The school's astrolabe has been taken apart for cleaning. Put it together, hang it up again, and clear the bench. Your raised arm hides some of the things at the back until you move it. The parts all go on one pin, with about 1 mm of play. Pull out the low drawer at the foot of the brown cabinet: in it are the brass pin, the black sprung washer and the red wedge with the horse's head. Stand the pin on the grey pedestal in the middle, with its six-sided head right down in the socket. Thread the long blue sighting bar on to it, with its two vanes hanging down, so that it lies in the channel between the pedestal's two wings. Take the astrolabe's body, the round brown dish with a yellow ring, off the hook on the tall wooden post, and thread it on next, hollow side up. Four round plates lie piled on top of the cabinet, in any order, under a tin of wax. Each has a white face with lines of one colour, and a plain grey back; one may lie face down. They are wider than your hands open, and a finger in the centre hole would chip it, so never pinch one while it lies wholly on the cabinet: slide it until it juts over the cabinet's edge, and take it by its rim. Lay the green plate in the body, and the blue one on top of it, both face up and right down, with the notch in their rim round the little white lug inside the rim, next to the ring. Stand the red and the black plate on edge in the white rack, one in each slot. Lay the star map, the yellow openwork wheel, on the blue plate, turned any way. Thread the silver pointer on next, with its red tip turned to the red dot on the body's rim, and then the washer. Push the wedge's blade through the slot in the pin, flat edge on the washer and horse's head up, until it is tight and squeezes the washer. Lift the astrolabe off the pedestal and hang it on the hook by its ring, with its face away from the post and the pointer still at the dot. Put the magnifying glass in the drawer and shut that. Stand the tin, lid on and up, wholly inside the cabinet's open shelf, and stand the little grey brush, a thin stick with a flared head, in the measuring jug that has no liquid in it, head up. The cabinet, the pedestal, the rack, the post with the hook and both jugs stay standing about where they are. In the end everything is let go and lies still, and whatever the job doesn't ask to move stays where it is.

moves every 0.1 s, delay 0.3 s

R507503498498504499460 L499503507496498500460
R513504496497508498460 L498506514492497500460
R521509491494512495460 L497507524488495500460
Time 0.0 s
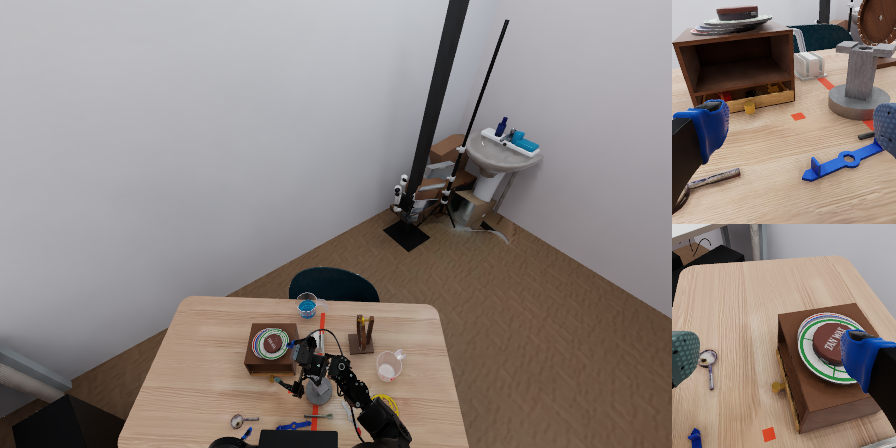C545 R458736336409534523524498597096e540733285 L451774296527493596596508473096e442727231

R528513489492514494476e525495478 L497509529485494500471
R531514487492515494488e526493476 L497509531485493500484e499500500
R532516488492516492500 L496509531485493500495e496502503
R531515486492516493500 L499509531485495500500
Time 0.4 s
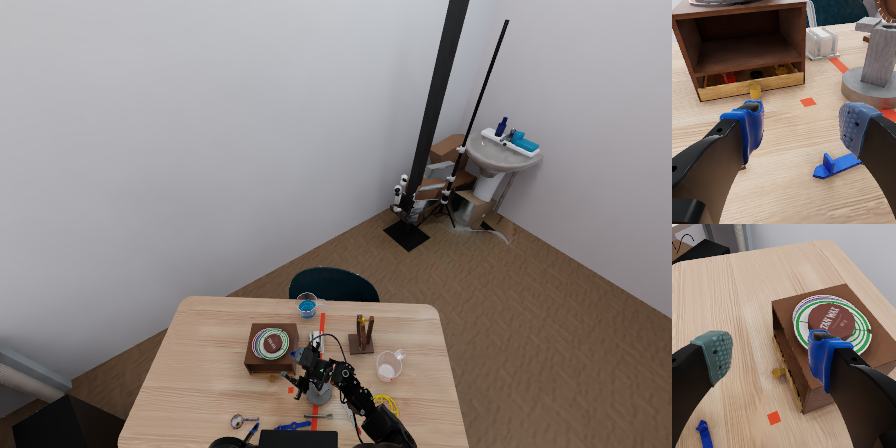C545 R464737335413538532536503593048e543733280 L449778303523508597597506477045e443727231

R531514486492515493500 L496507534486494501500
R531515486491515493500 L496507536486494501500
R531515487491516493500 L497506537486493500500e496512519
R531514486492516493500 L496506538486493500500e492513524
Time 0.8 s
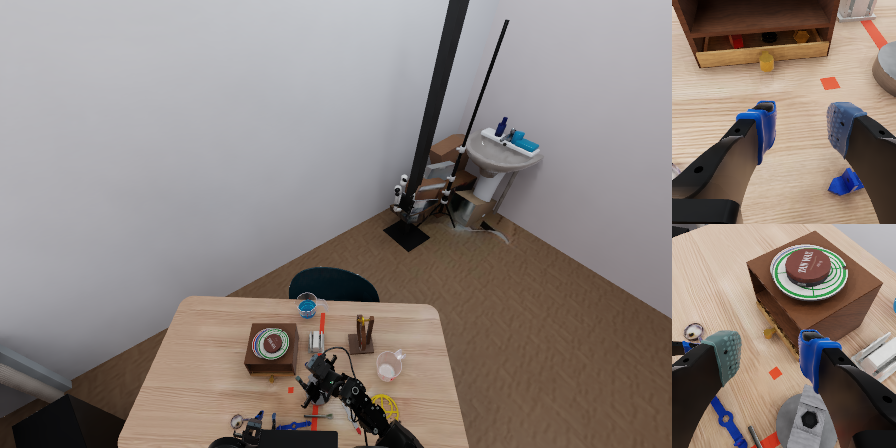C545 R476743331426550545556509582040e552730271 L448785314513534593599501486035e443729232

R531514486492515493500 L500506537486496500500
R530514486492515493500 L496503534489495501500
R530514486492516493500 L498500531492496500500
R530514486491516493500 L499498519496498500500e490505517
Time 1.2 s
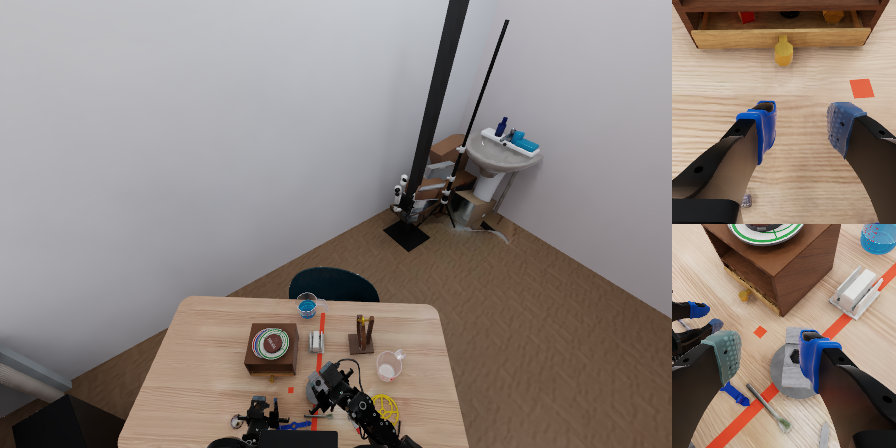C545 R490749327445563554576512564040e558726262 L445792327502559581600500497035e443733240

R530514486491515493500 L501497510e487501507
R530513487492515493500 L502498503
R528512487493514494500 L498499501
R518508491495509496500
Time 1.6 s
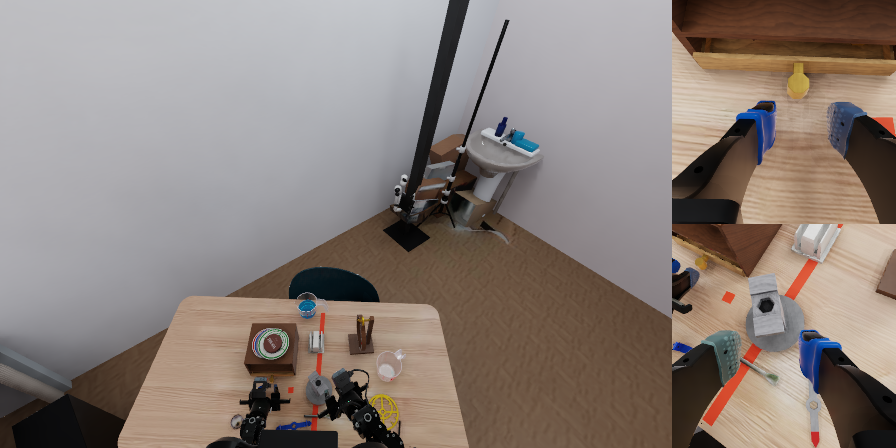C545 R503755322464574556589510544040e561721256 L446791335500564577600499501035e442736247

R515507492496507496500
R515505494496508496500 Le491499500
R515505494496508497500e495501488 Le490498501
R512504496498507497500e493504486
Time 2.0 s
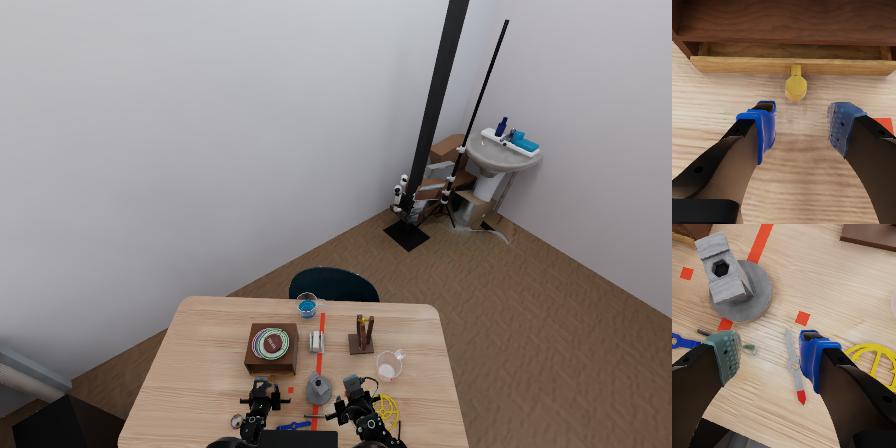C545 R512759318478581554596507529040e563718252 L445791335499565576600499501035e440736248

R506503496499505499500
R503502496498504500500
R506501498499504500500
R506501498499504499500e491506489
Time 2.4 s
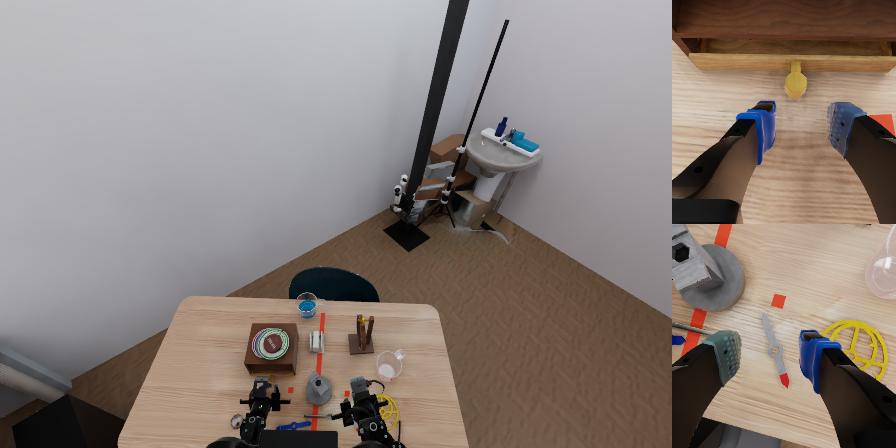C545 R517761317486584552598503521040e563718249 L445792334500565576600500501035e439736248

R506502497498504499500e489508487
R504502497499505500500 Le492499501
R504501498500504500500 Le492499501
R502501499
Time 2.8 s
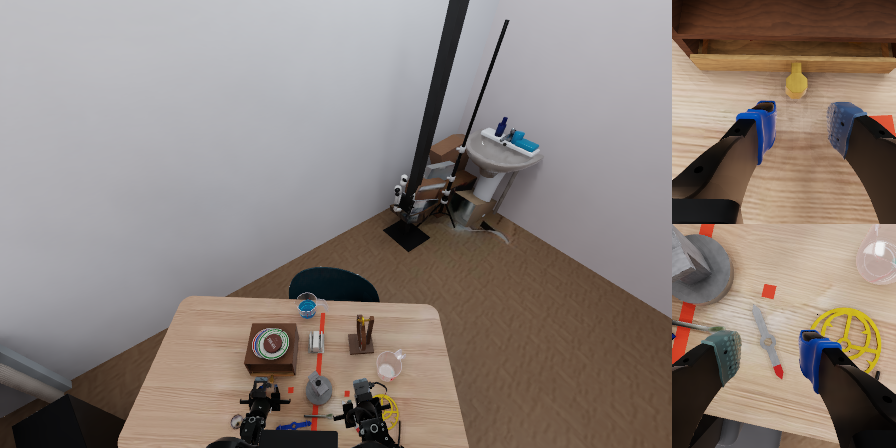C545 R520762315491586551599501516040e561718247 L445792334500565576600500501035e438736248

Re495504496
Re495504497
hold
hold
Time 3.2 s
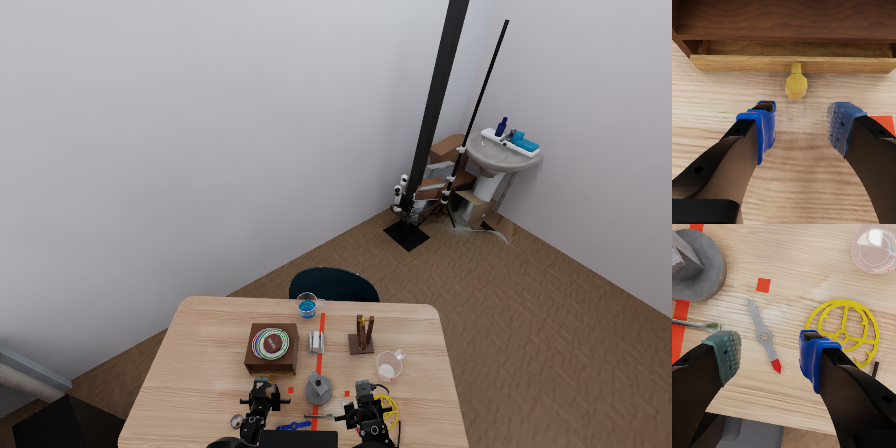C545 R521763315493586550599501513040e560719245 L445792334500565576600500501035e437736248

hold
hold
L499505506
L499509511501500500500
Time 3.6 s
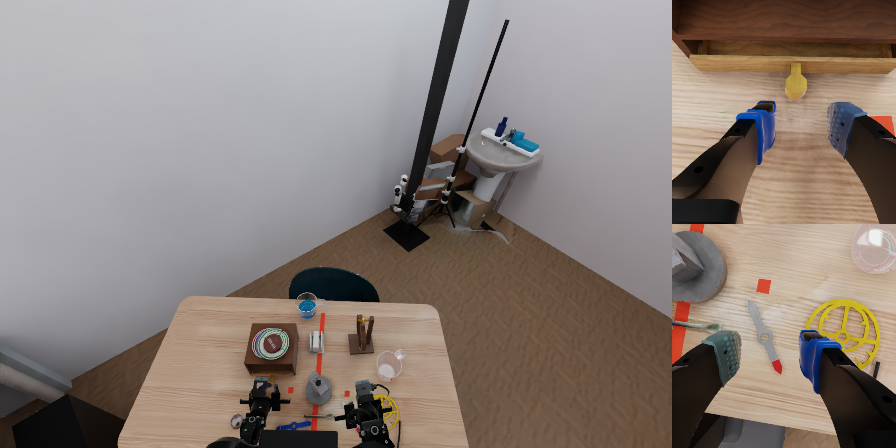C545 R521763315493586550599501512040e559720244 L445792334500565576600500501035e436736248

L499509513
L501506510
L502504508
L502505507
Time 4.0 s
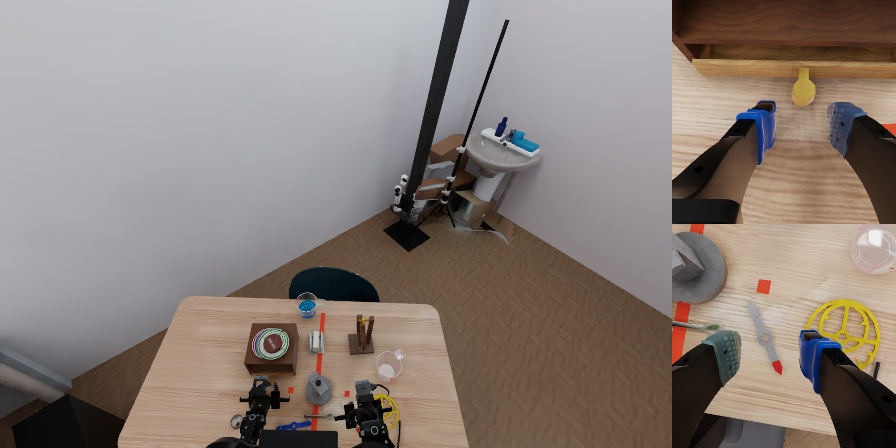C545 R521763315493586550599501512040e559720244 L443794337498564577600501501035e436736251

L503505507
L503505506
L503505506
L503505506
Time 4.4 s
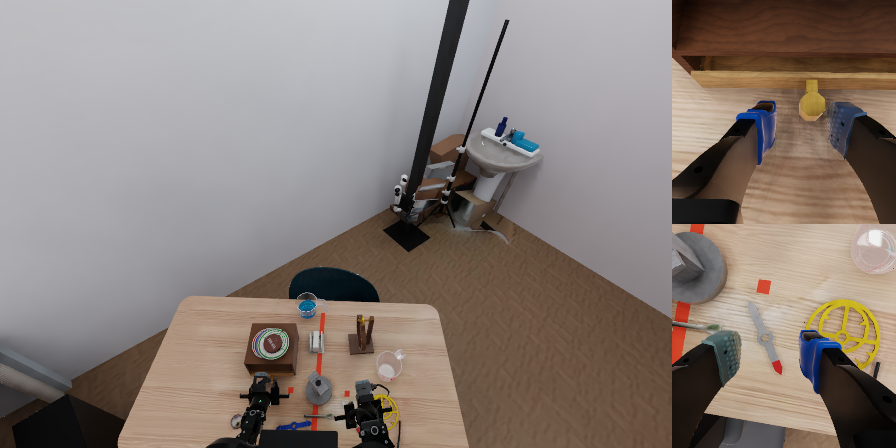C545 R521763315493586550599501512040e559720244 L442796340498564577600502501035e436737255

L504503504
L504501502500500500465
L504501500500500500465e496499502
L501501500500500500480e496499501
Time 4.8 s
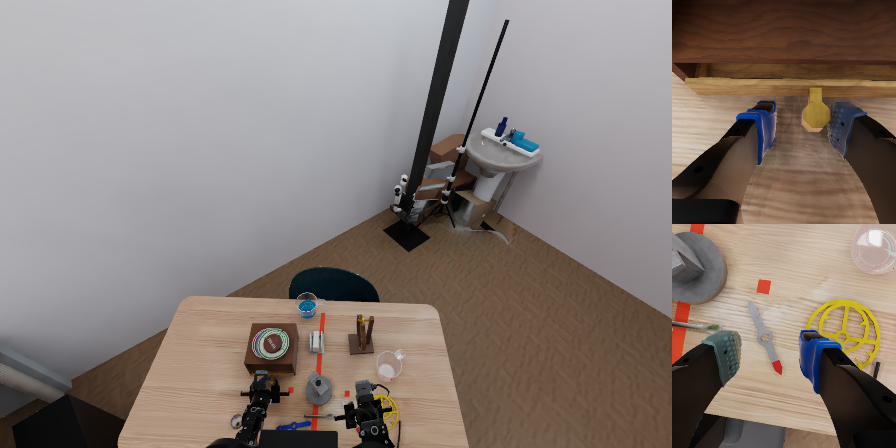C545 R521763315493586550599501512040e559720244 L442797342498564577600502501035e437738257

L500501500500501500485
L500501499500500500485
L500501499499500500485
hold
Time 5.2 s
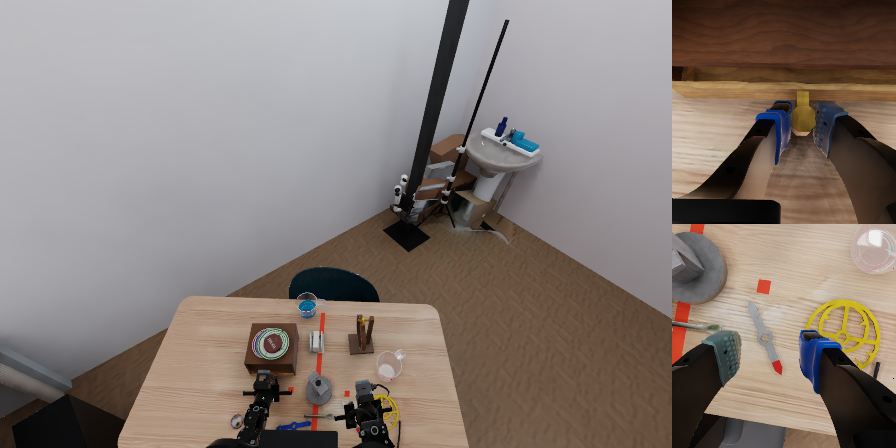C545 R521763315493586550599501512040e559720244 L444797343499564577600500501016e437738258

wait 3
L501501491
L501501482
L501501472
L501501468
L501501477
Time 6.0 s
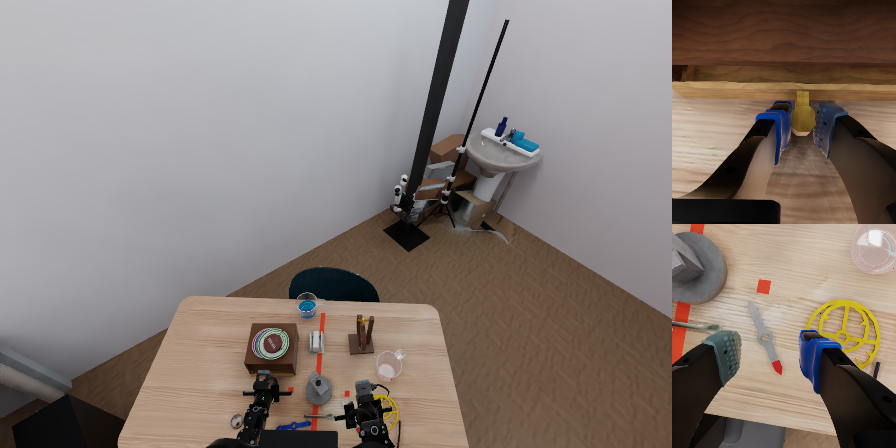C545 R521763315493586550599501512040e559720244 L444797340499564577600500501016e436737256

L500502480
L500501480
L500501479
L500502483
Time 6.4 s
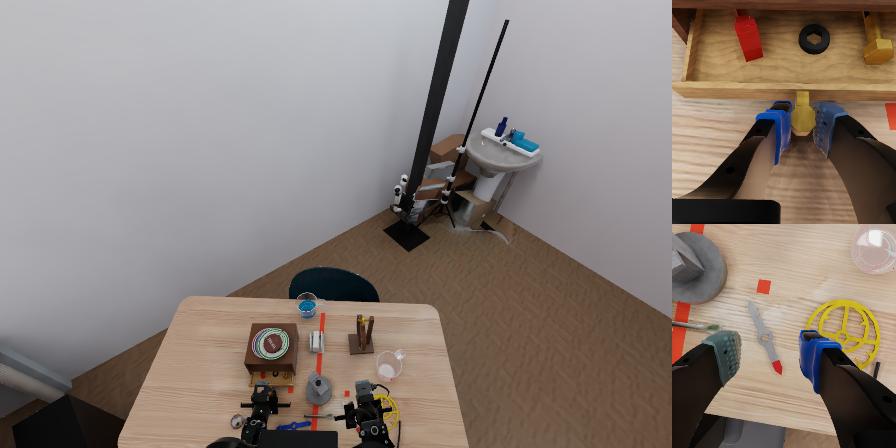C545 R521763315493586550599501512040e559720244 L444797333499564577600500501016e436736249

L500502486
L500501488
L500501488
L500501488
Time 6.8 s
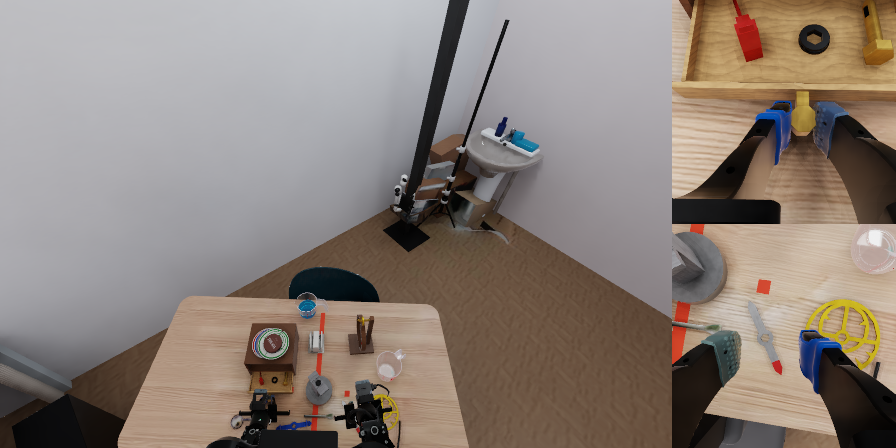C545 R521763315493586550599501512040e559720244 L444797327499564577600500501016e436734245

L500501489
L500501489
L500501492
L500502494500500500515
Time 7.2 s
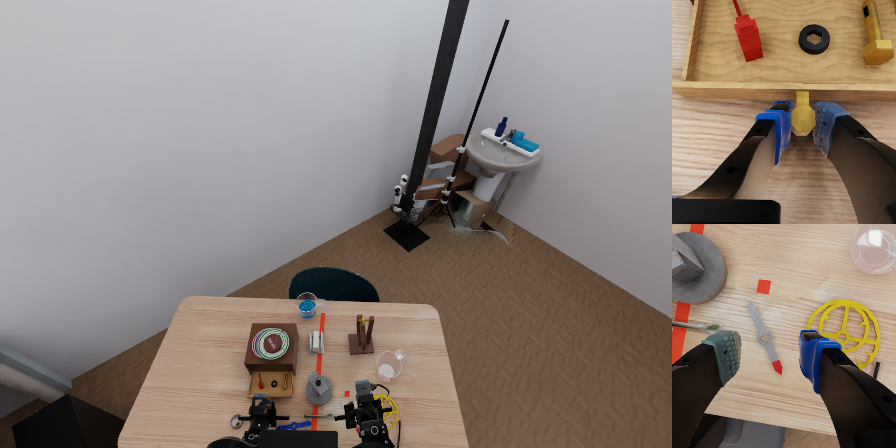C545 R521763315493586550599501512040e559720244 L445797324499564577600500501016e435733243

L500501497500500500515
L500501497500500500512
L501500498
L501500498
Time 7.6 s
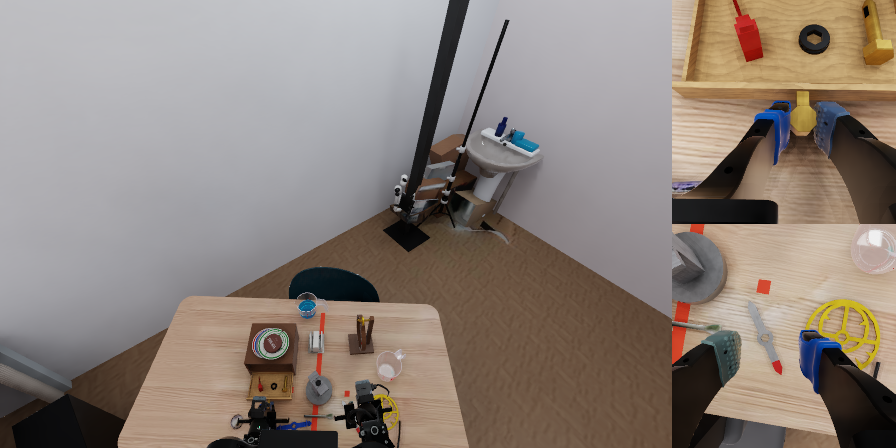C545 R521763315493586550599501512040e559720244 L444797322499563577600500501022e435733241

hold
hold
hold
hold
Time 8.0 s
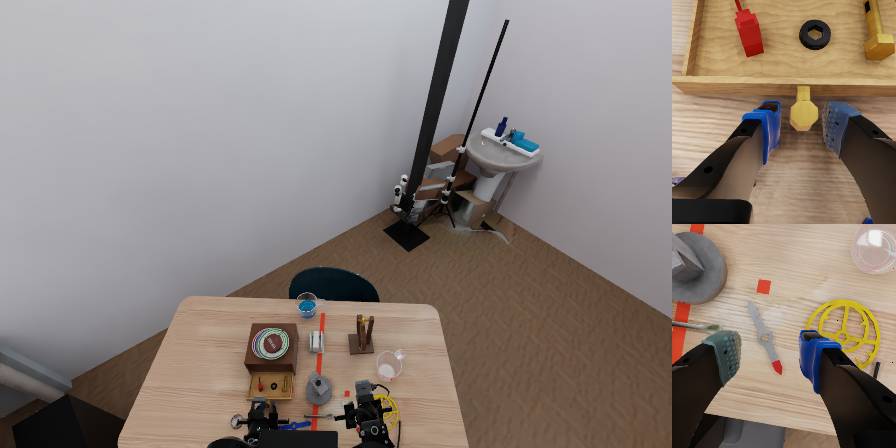C545 R521763315493586550599501512040e559720244 L444798322499564577600500501029e435732241

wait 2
L502487499498500500500
L503474498495500500500
L510471501490502499500
L514476502484502500500
L518482508483501500500
L519486514485501499500
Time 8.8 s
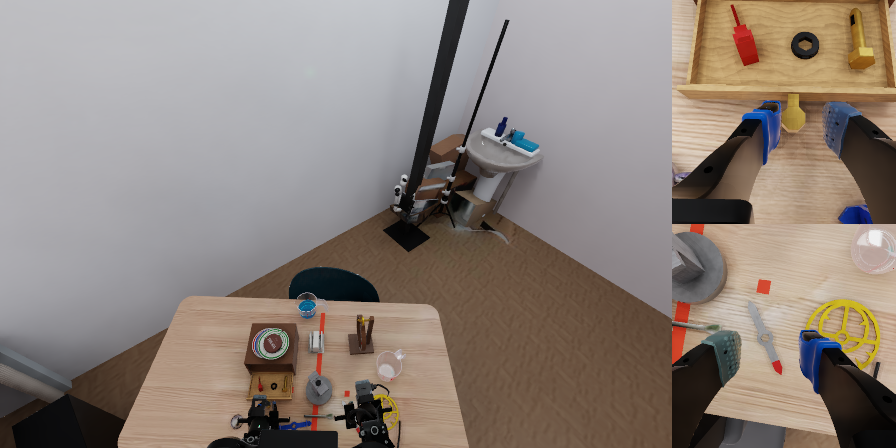C545 R521763315493586550599501512040e559720244 L447791321500571571600500501029e434731240

L513489516492501499500
L510493517497500500500
L509500513496499500500
L509502512497500499500
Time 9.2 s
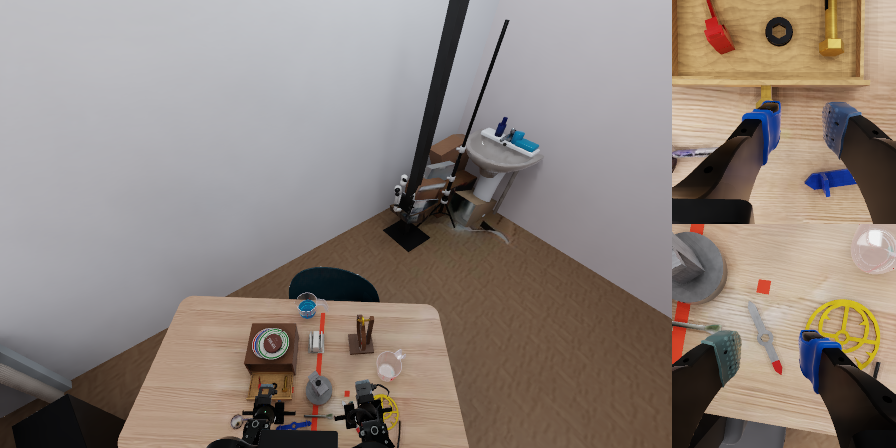C545 R521763315493586550599501512040e559720244 L452787322500585553600500499029e434733244

L507501511498500500500
L506501509498499500500
L507501508497499500500
L506501508
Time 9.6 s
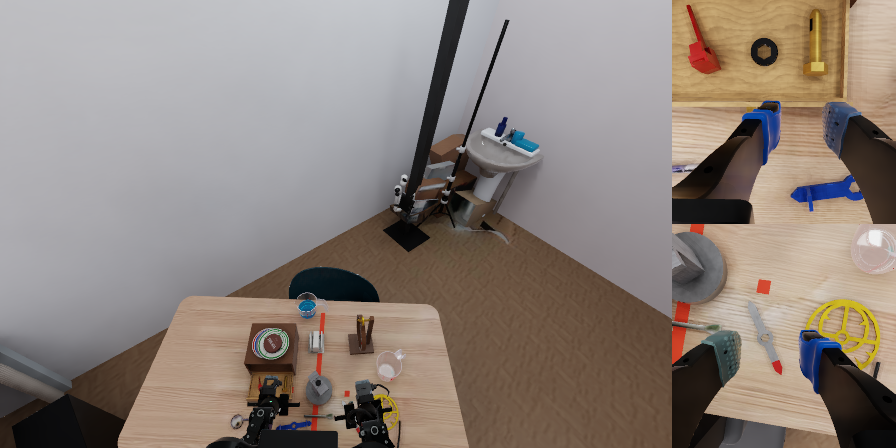C545 R521763315493586550599501512040e559720244 L454788325500587549600500500029e435735249

L506500509498500500500
L504500506
L502499504
L501499502
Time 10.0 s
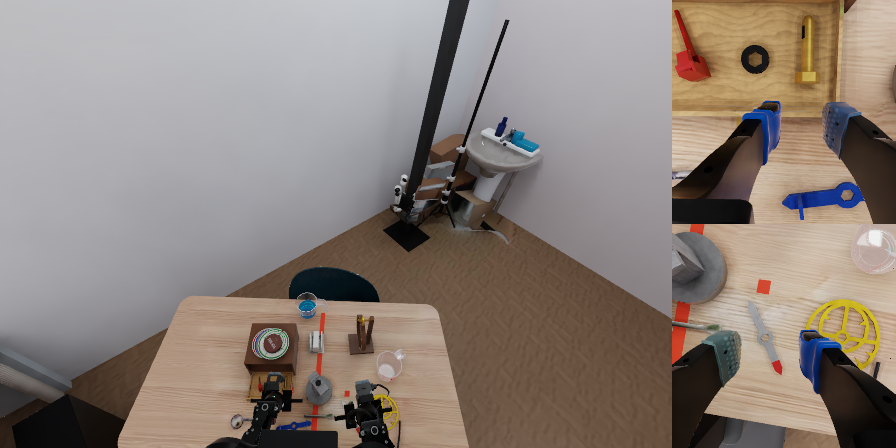C545 R521763315493586550599501512040e559720244 L456789327499589545600501501029e437737253

hold
hold
hold
hold
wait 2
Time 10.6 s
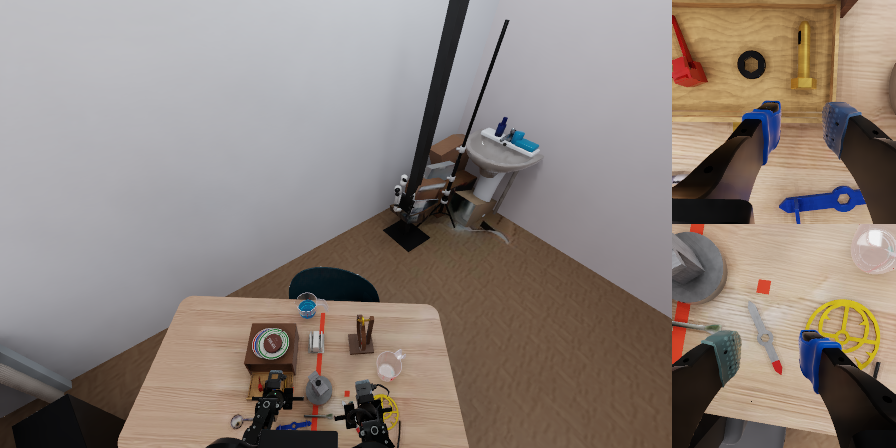C545 R521763315493586550599501512040e559720244 L457789328499589545600501501029e437737254

L501507504500500500495
L501513508500500500495
L502514509
L503508507
L502506506
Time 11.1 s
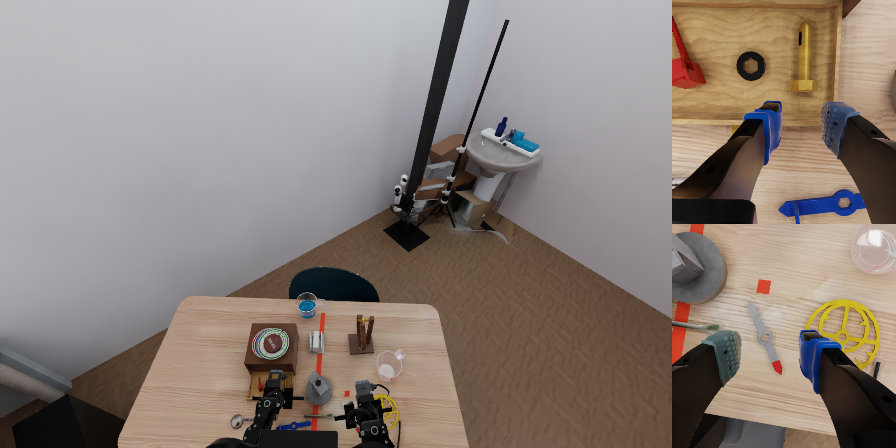C545 R521763315493586550599501512040e559720244 L456791329498590544600501501026e438738255

L502506505e495500508
L501507505e494500508
L500506505
L496506505
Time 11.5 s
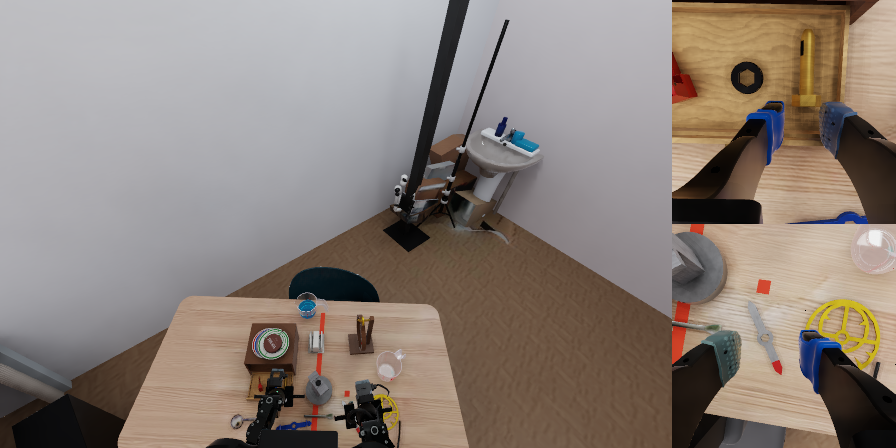C545 R521763315493586550599501512040e559720244 L458795331499590544600500502025e439738258

L497507503
L498507500
L498506497
L498506495
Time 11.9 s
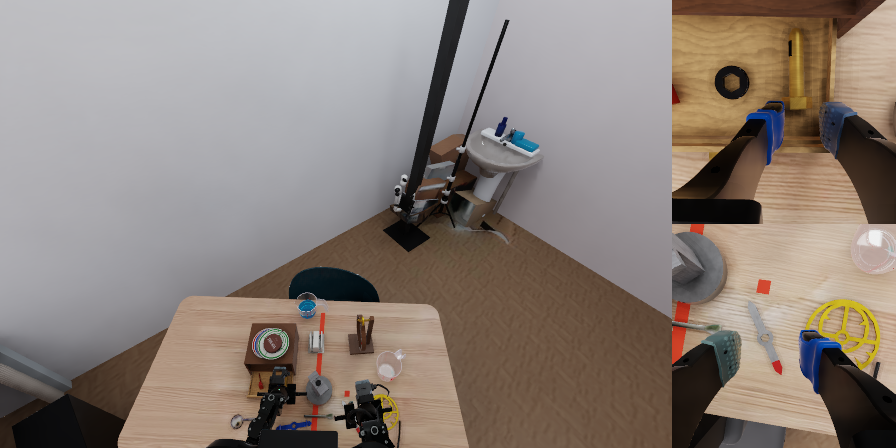C545 R521763315493586550599501512040e559720244 L459796334500589546600499501025e438738261

L497506494497499501475
L497506494497499501475
L497504495498499501488
hold
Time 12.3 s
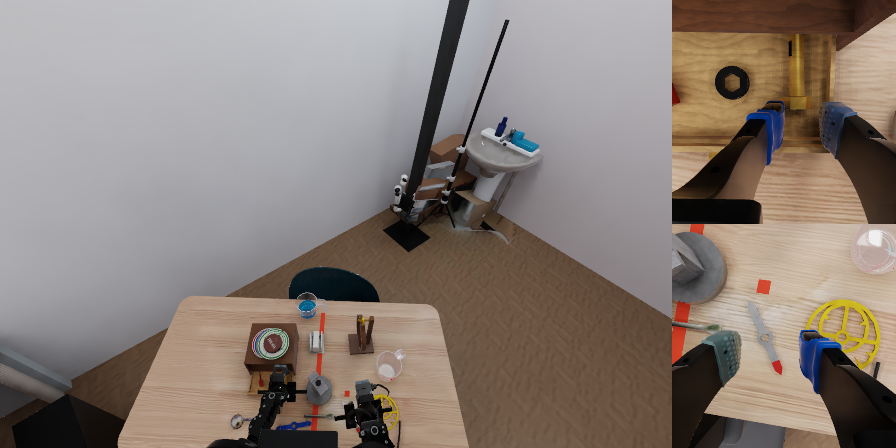C545 R521763315493586550599501512040e559720244 L459796335500588547600499501018e439738262

hold
L499499501
L499499501
L500499501
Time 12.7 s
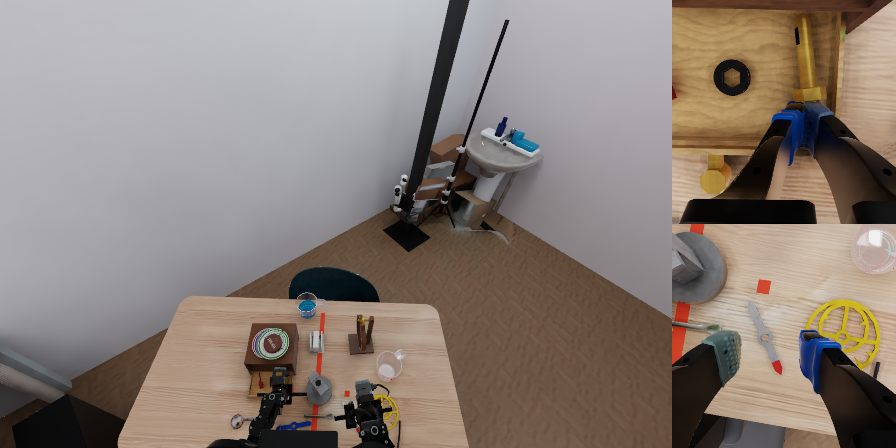C545 R521763315493586550599501512040e559720244 L458798333499590544600500502000e439738261

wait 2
L500499498
L500499495
L500500492
L500501491
L500492495500500500534
L499481500500501500534
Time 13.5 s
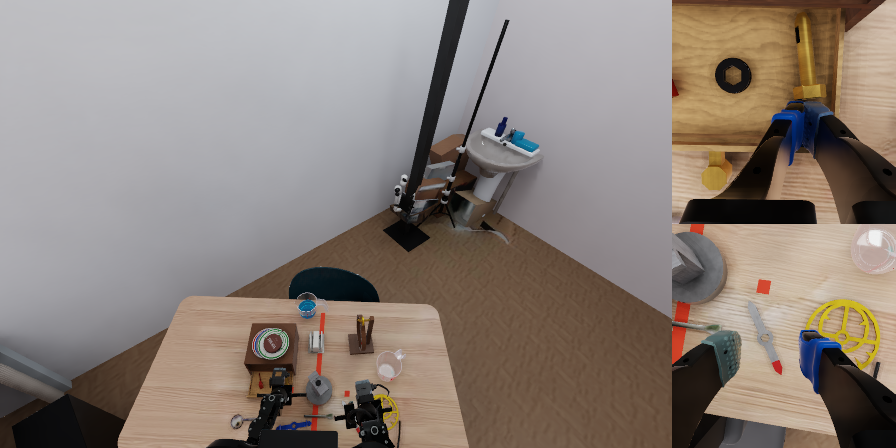C545 R521763315493586550599501512040e559720244 L458797332499589545600500502000e438738260

L498481513508501500524e491498500
L495487522515500500506
L496495514510500500500
L497498511508500500500
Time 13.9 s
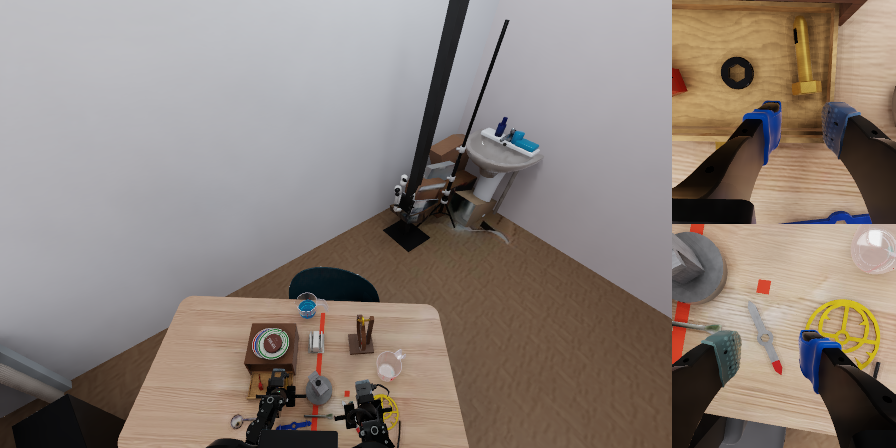C545 R521763315493586550599501512040e559720244 L458793332500588547600500502030e437738258

L498497513510501500500
L497498512509500500500
L499499510507500500500
L500500506504500500500
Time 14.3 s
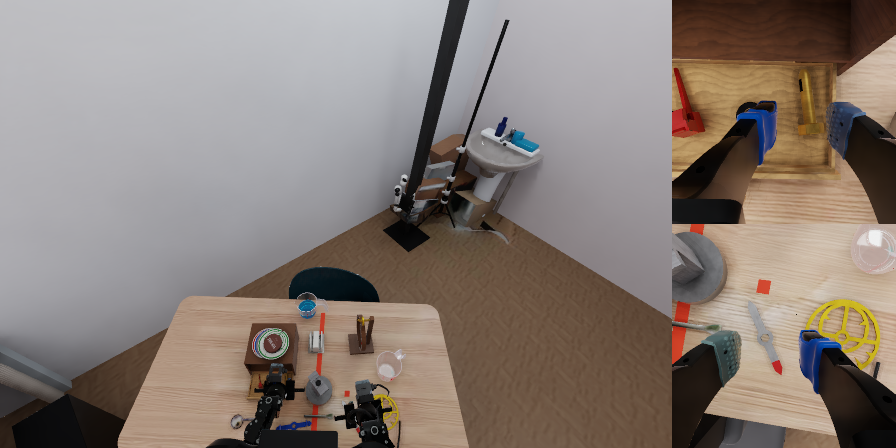C545 R521763315493586550599501512040e559720244 L456789340499578562600500502034e436738258

L501503503
L501505503
L501508502501501499500
L502506504
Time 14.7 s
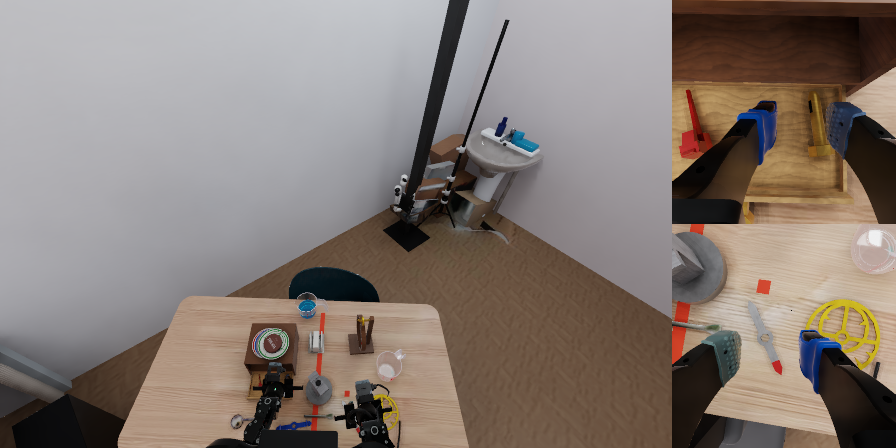C545 R521763315493586550599501512040e559720244 L454790341497574567600502502034e436738259

L502506503
L502502503
L502499503
L502499503
